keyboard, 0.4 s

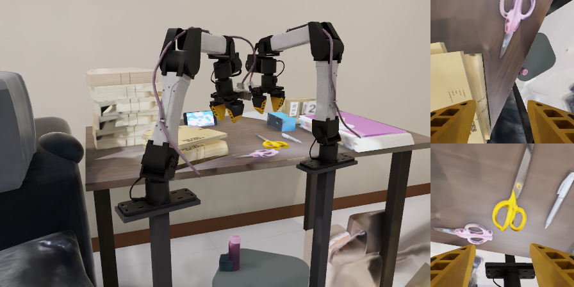R 203 286 1435, 1 100 -1, 83 0 55, 63. L 42 279 1255, 12 99 6, 63 -3 -78, 58. Camera 433, 0 28 96, 100 1 0

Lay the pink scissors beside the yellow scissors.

R> a8 f2 s16 q8 L> a44 r4 s18 q5
